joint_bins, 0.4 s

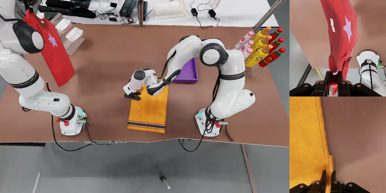R joints 24 46 47 -116 -60 149 -59, 182 76 26, 1 21 -98, 15 97 21, 11. L joints -8 16 9 -58 17 47 19, 461 611 555, -46 23 -86, -18 -97 -16, 11. Camera -245 -20 1088, 36 -1 -93, 1 -100 1

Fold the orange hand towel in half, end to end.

106 82 126 85 95 187 164 1 128 128 128 128 128 128 128 1
